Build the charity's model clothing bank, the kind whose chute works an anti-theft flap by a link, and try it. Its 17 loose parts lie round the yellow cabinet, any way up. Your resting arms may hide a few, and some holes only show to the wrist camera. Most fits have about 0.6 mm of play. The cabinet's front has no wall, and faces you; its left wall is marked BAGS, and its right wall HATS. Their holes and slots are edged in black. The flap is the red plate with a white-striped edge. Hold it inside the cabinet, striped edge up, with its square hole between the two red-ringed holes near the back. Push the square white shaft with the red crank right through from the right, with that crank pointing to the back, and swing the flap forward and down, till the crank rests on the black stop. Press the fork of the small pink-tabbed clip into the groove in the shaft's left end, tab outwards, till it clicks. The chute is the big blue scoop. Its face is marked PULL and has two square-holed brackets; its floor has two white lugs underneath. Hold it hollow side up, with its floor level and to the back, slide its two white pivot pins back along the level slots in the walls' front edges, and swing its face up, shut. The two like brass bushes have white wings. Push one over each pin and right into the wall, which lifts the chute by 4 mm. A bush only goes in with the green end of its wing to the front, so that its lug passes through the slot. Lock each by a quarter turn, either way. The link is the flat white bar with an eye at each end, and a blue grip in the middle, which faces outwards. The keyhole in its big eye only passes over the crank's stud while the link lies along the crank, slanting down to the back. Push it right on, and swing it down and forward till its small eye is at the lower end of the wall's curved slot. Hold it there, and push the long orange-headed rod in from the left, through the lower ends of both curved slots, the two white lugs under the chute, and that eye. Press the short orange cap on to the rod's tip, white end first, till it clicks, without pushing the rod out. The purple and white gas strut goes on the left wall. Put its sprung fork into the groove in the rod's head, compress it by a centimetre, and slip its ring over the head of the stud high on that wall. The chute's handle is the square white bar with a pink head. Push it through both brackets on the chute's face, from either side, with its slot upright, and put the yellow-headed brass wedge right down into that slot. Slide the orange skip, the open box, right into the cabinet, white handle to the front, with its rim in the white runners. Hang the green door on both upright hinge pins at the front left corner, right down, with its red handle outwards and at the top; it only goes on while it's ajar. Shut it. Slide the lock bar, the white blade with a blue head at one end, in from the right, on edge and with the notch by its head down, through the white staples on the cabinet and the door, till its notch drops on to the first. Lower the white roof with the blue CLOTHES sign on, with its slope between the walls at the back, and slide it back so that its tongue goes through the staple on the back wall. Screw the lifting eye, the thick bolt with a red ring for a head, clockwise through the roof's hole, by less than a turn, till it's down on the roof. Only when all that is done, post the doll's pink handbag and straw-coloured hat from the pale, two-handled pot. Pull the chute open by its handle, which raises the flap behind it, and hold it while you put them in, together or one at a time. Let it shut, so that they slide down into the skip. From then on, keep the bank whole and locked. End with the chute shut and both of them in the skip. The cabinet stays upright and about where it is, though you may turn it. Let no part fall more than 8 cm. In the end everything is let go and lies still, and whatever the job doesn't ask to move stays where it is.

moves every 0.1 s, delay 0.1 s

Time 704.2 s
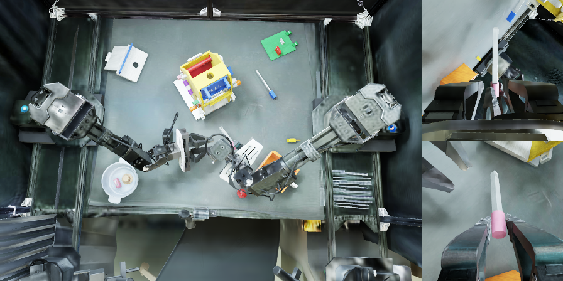C580 R516740292479575562563462568014 L503741293591526532502575433024

L490493497
L491494497
L492495498
L492495499
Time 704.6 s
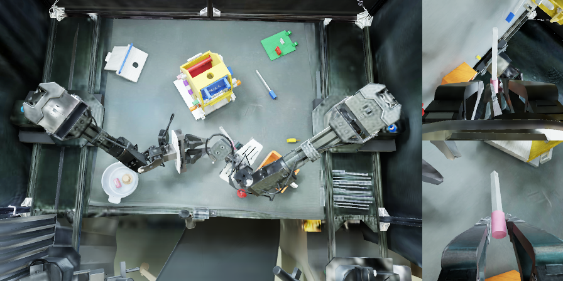C580 R516740292479575562563462568014 L500740291591526532502574433024

L492495499
L494495499
L497496499
L498498500
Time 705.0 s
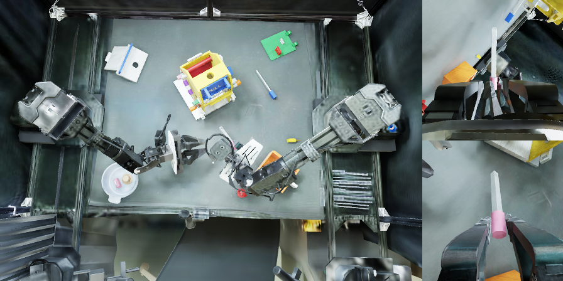C580 R516740292479575562563462568014 L498739291591526532503574433024

L499498501
L500498501
L500498501
L500498502
L500498502
L500497501
L500498501
L500498501
L500498501
L500498501
L500497500
L500498501
hold
L500497501
L500498501
L500498501
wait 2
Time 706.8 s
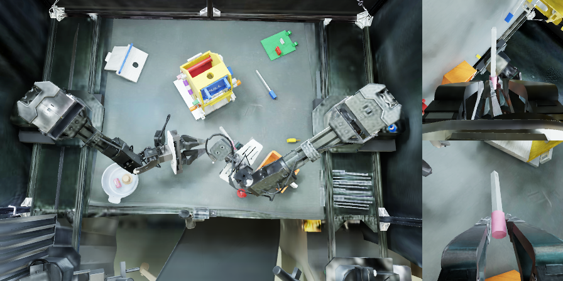C580 R516740292479575562563462568014 L497739291591525532503574433024

R492488498497499504490
R484477498495499508490 L500500501
R471456497491498515490
R463439498488498519490
R462430502488498521490
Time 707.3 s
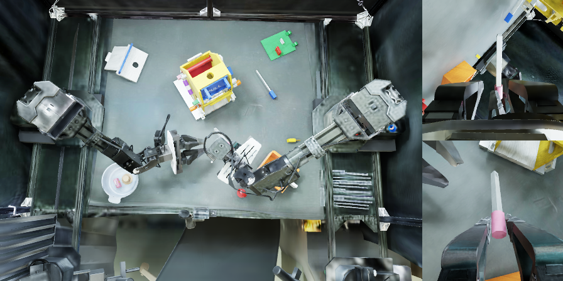C580 R511733290470577557564472571014 L497739291591525532503574433024

R464426505488498522490
R468425508489497523490
R471424510490497523490
R475422513492497522490
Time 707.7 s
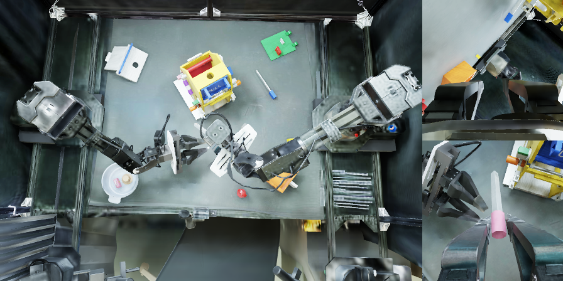C580 R500710291450574545565497576014 L497739291591525532503574433024

R478421516493497522490
R483420519494497522490
R487419521495497522490
R492420524497498522490
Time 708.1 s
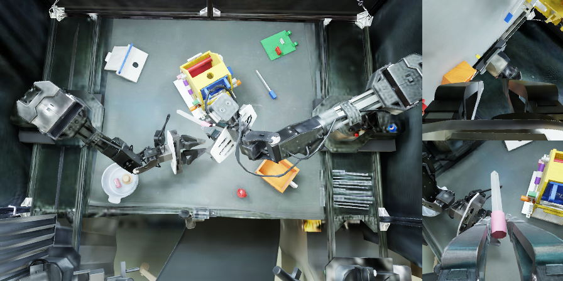C580 R493685296432563538560518578014 L497739291591525532503574433024

R495420524498498522490
R499420526499498522490
R502421527501498521490
R507421529502498521490
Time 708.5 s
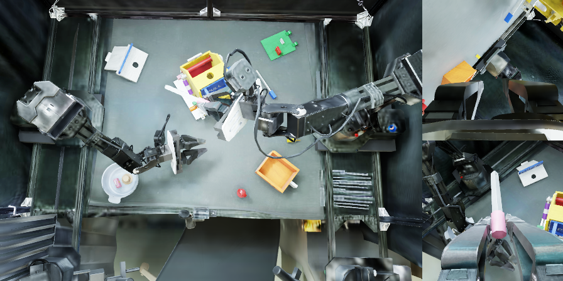C580 R492660303418545534551533579014 L497739291591525532503574433024

R511423529503499521490
R515425530504500521490
R518425529505500520490
R522428530507500520490
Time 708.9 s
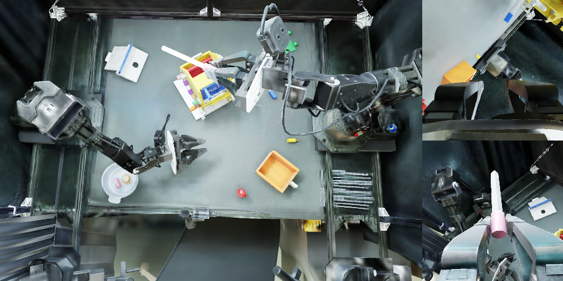C580 R496635313409524534541541581014 L497739291591525532503574433024

R525429529508500520490
R529430529509501519490
R531432527510502518490
R535434526512503518490
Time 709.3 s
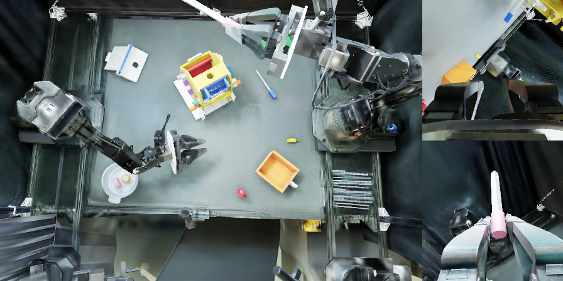C580 R505611322407500536533541585014 L497739291591525532503574433024

R538436524513504518490
R541438522515504518490
R543440520516505517490
R546441517519506516490
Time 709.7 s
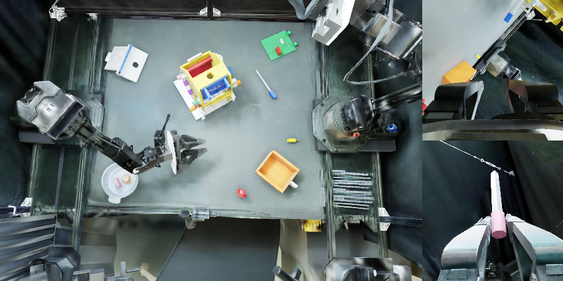C580 R520590330411474537528533590015 L497739291591525532503574433024

R548444514520508515490
R550447509523509515490
R551449505525510514490
R550454499529513512490
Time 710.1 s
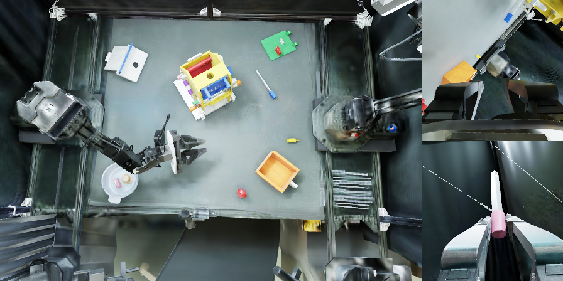C580 R539570334422449535533515593015 L497739291591525532503574433024

R549458494532515511490
R539469486534516507490
R529479484535518504490
R512493481535518499490
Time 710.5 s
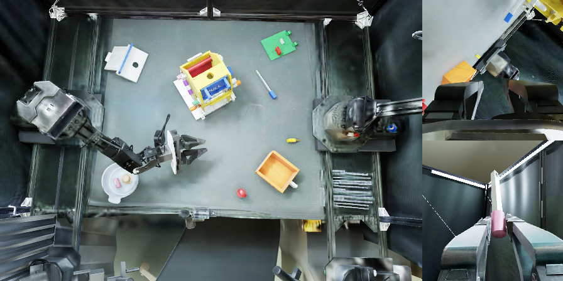C580 R560554330436426524550484585015 L497739291591525532503574433024

R499503483535519495490
R482517487533519491490
R471527492532519488490
R457541501529515484490
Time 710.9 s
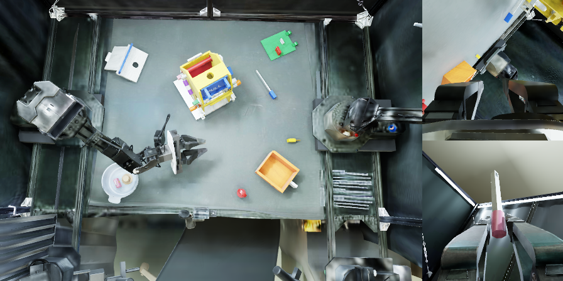C580 R563555321437423505567449554015 L497739291591525532503574433024

R449551511527514481490
R447559521522513479490
R446563528518510478490
R450565533513507479490
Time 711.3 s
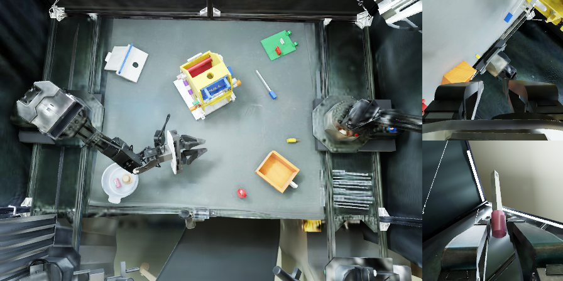C580 R550570321422438493560422519015 L497739291591525532503574433024

R452567538510506479490
R459567539507505480490
R463569539505503481490
R469569540502502482490
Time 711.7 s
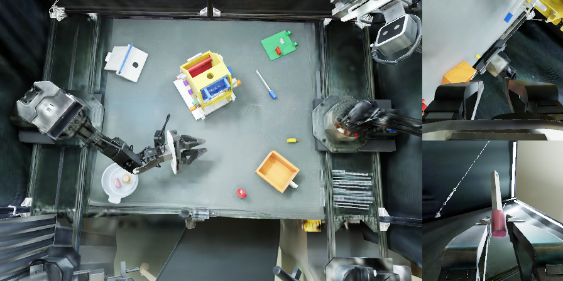C580 R536592330409460491540409500015 L497739291591525532503574433024

R473570540500501482490
R482547530498501489490
R491523518497500495490
R495509510496500499490
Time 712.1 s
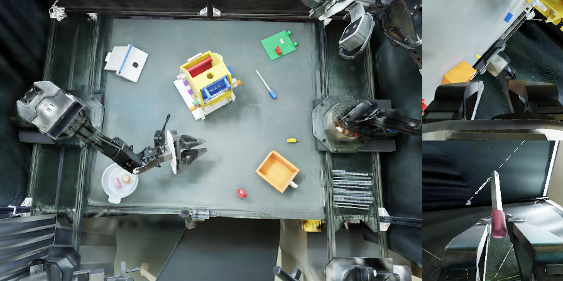C580 R529611340403477492524403495015 L497739291591525532503574433024

R496505509496500500490
R496504510496500500490
R496503509496500500490
R496503508496500500490
R496503509496500500490
R497503509496500500490
R497503509496500500490
R496503509496500500490
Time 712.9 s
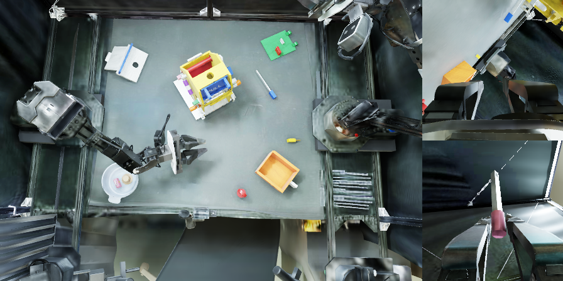C580 R528612340403477491523403495015 L497739291591525532503574433024

R496503509496500500490
R496503510496501500490
R496503510496501500490
R496503509496500500490
R497503508496500500490
R497503509496500500490
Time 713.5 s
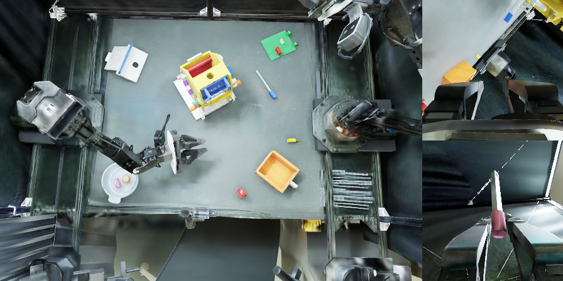C580 R528612340403478491523403495015 L497739291591525532503574433024

R496503508496500500490
R497502508496500500490
R497502508496500500490
R497502508496500501490
R496502508496500500490
R497502509496500500490
R497502509496500500490
R497502509495500501490
R496502509495500500490
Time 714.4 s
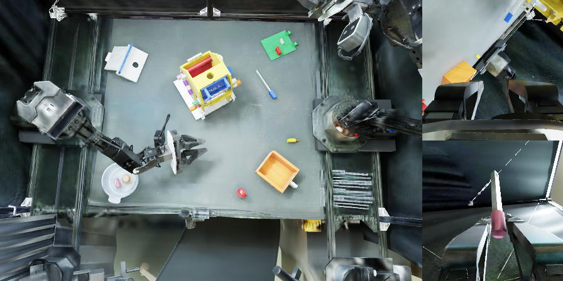C580 R528612340403478491523403495015 L497739291591525532503574433024

R497502508496500501490
R492526519496500495490
R489549528496500489490
R488567534494499486490
R490571536493499485490
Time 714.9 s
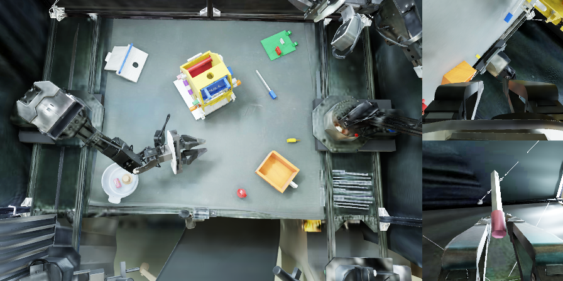C580 R526622344402485491515401496015 L497739291591525532503574433024

R494574532491498485490
R497573529491498486490
R501573525489497487490
R504574523487497488490
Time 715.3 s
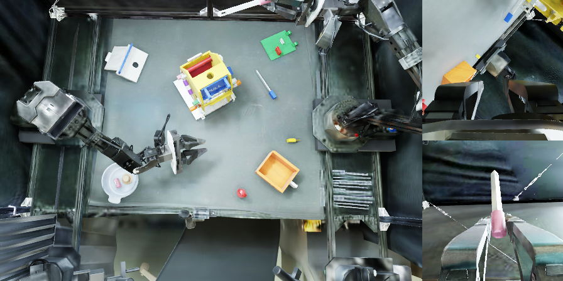C580 R525647353401503489497400502015 L497739291591525532503574433024

R508573518485497489490
R510573514484497489490
R513572509482496490490
R515572505480496491490
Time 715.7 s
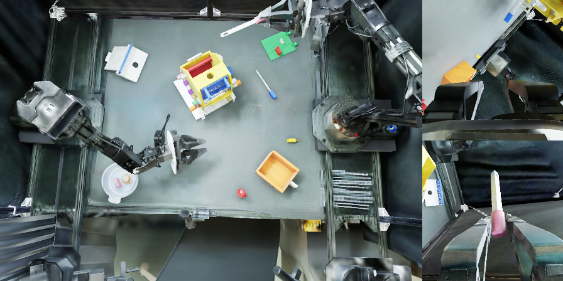C580 R527673358403516482481403516015 L497739291591525532503574433024

R519570498478497492490
R520569494476497493490
R521566487474497494490
R522563482473498494490
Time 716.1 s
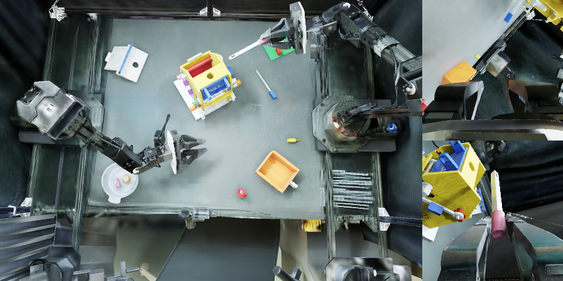C580 R533698356407522472469412536015 L497739291591525532503574433024

R518551479475499496490
R513541479477500497490
R503524485485500499490
R496510491492501500490
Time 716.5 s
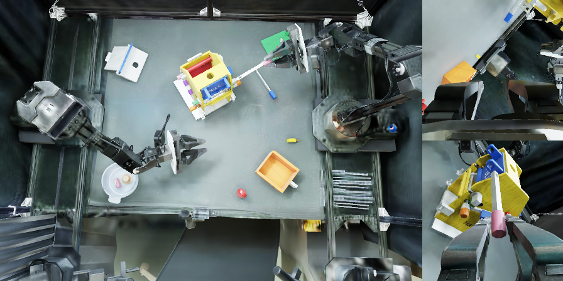C580 R539715348409519464462426556015 L497739291591525532503574433024

R495503496495501501490 L509494491499504501476
R497500498496501501490 L519488484499508502476
R499501500497502501490 L532476472500515503489
R499500501497502501490 L542467468501520503500
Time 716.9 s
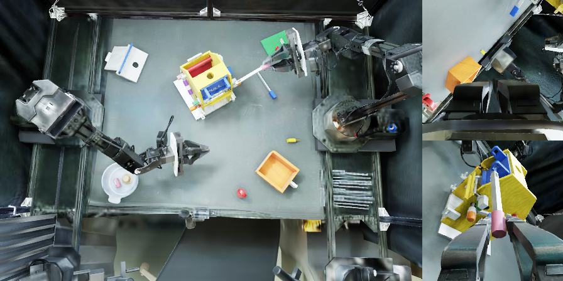C580 R538716347409519463462428558015 L501738286592528526496574433000

R499501501497502501490 L545458464505525503500
R499500501497501500490 L544455464508527502500
R499500501497501501490 L541450465513531502500
R500500501497501501490 L539446466517534501500
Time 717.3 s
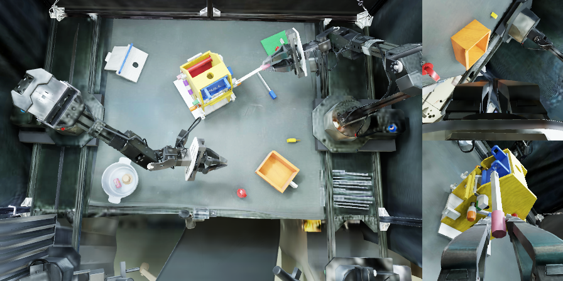C580 R538716347409519463462428558015 L515727273594533499472578444000

R499499500497501501490 L532444477523535500500
R499500501497502501490 L525447487528536499500
R499499500497501501490 L515454500531535498500
R499500501497501500490 L508459510533534498500
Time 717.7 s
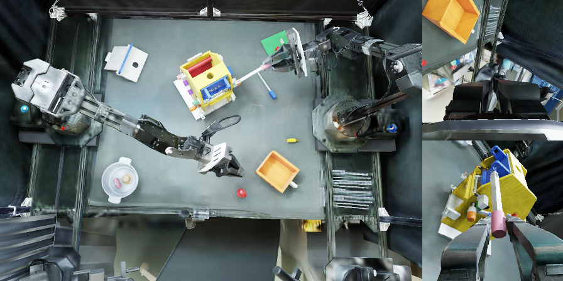C580 R538716347409519463462428558015 L525713264586541469453588487000

R499500501497501500490 L500468524534532500500
R499500500497501501490 L494473536536531501500
R499499501497501501490 L487479549537530503500
R499499501497502501490 L483482556536529505500
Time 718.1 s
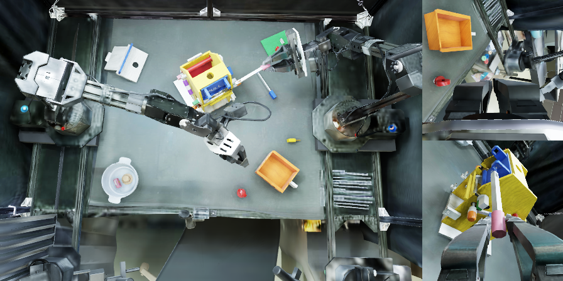C580 R538717347409519463462428558015 L524707272568560458458579544000

R499500501497502501490 L479487563533525508500
R499499501497501501490 L476493564531523510500
R499500500497501501490 L473497565528520513500
R499499501497501501490 L471499564525518515500
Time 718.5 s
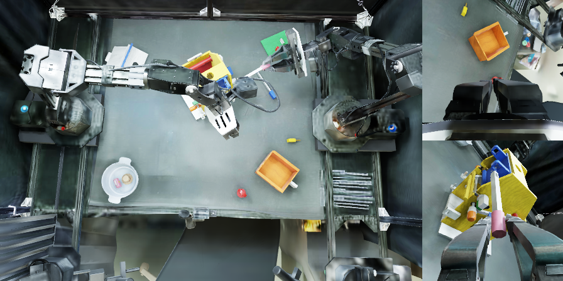C580 R538717347409519463462428558015 L515705293548581467473549583000

R499499501497501501490 L468499563522516516500
R499499501497501501490 L465499563520515518500
R499500501497501501490 L463499560516513520500
R499500501497501501490 L462500558514512521500
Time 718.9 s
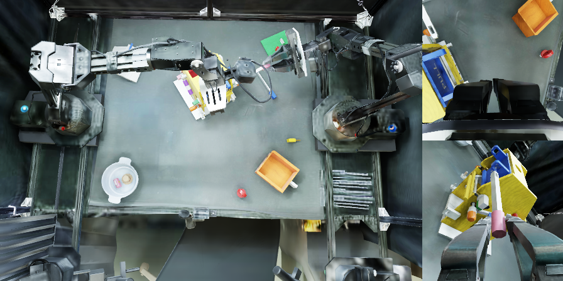C580 R538717347409519463462428558015 L503706315523596484486520597000

R499499500497501501490 L464503550511509520500
R499499501497501501490 L467506543509507519500
R499499501497501501490 L480510526505504512500
R499500500497501501490 L492513512502501505500
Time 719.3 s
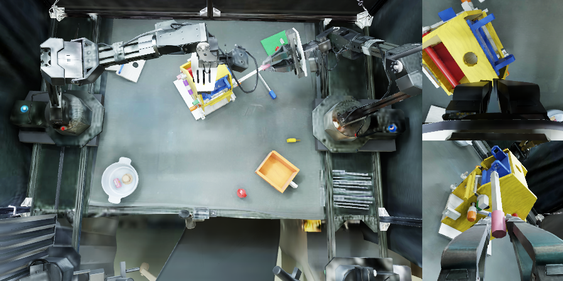C580 R538717347409519463462428558015 L491708332499600495496505600000

L498512503
R499499501497501501490 L500512501
R499499501497501501490 L499506500
R499500500497501501490
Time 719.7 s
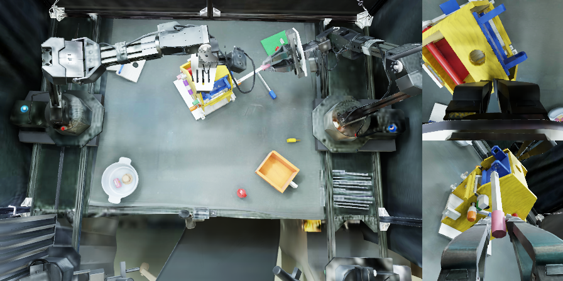C580 R538717347409519463462428558015 L490713334496600496496503600000

R499500501497501501490 L499498501
L499497501
R499499500497501501490 L499496500
R499499501497501501490 L499497501
R499499501497501501490 L499497500
R499500501497501501490 L499497501
R499500500497501501490 L499496500
L499497501
R499499501497501501490 L499497500
L499497500
L499496500
R499500500497501501490 L499497500
R499500501498502501490 L499497501
L499497501
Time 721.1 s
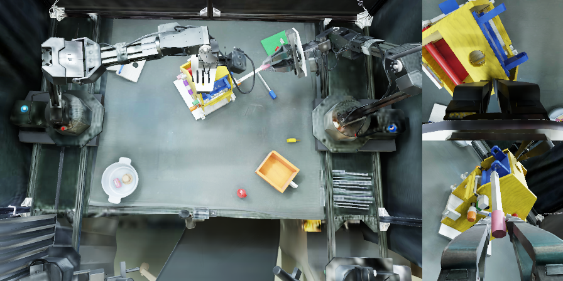C580 R538717347409518463462428559015 L490713334495600496496503600000

L499496500
L499497501
L499497501
L499497502
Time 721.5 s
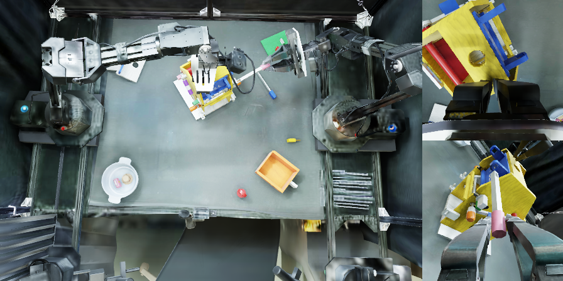C580 R538716347408518464463429559015 L490713334495600496496503600000

L499497500
L499497501
L499497501
L499497501
L499497501
L499496500
L499499501
L499502501
L499504500
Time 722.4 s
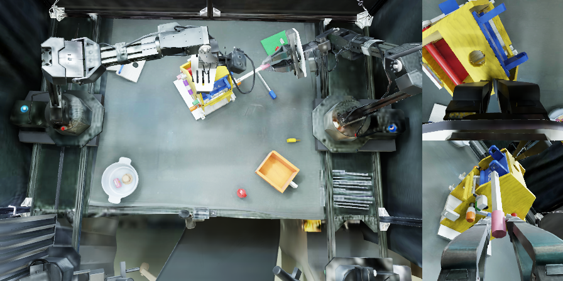C580 R538716347408517464463429560015 L490713334496600496496503600000

L499505500
L499507500
L499507501
L499508501
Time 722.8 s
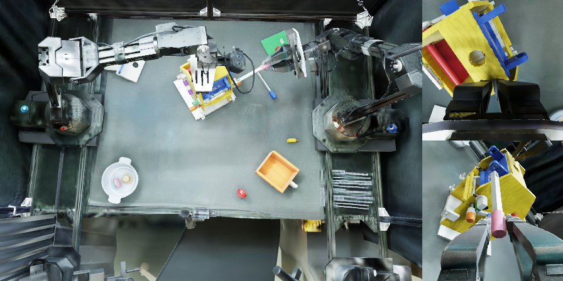C580 R538716347408517464463429560015 L490713334497600497496503600000

L499509500
L499509501
L499510501
L499510501
